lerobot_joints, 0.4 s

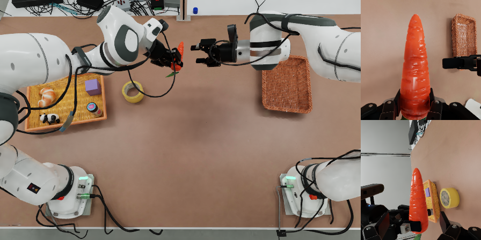R joints 22 10 14 -124 110 137 -45, 488 -30 295, 18 93 -31, -6 -31 -95, 80. L joints -30 9 -12 -120 -50 145 6, 456 42 266, 0 -62 -78, -16 -77 61, 42. Camera -71 22 1042, 34 1 -94, 0 -100 -1
{"right_j1.pos": 21.8, "right_j2.pos": 9.6, "right_j3.pos": 13.6, "right_j4.pos": -124.2, "right_j5.pos": 109.6, "right_j6.pos": 136.8, "right_j7.pos": -45.2, "right_grip.pos": 90, "left_j1.pos": -30.1, "left_j2.pos": 8.7, "left_j3.pos": -12.1, "left_j4.pos": -119.8, "left_j5.pos": -49.8, "left_j6.pos": 144.9, "left_j7.pos": 6.1, "left_grip.pos": 47}

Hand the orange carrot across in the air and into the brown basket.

{"right_j1.pos": 22.0, "right_j2.pos": 9.7, "right_j3.pos": 13.6, "right_j4.pos": -124.1, "right_j5.pos": 110.0, "right_j6.pos": 136.7, "right_j7.pos": -45.7, "right_grip.pos": 90, "left_j1.pos": -30.1, "left_j2.pos": 8.3, "left_j3.pos": -12.0, "left_j4.pos": -119.9, "left_j5.pos": -49.4, "left_j6.pos": 144.7, "left_j7.pos": 6.0, "left_grip.pos": 3}
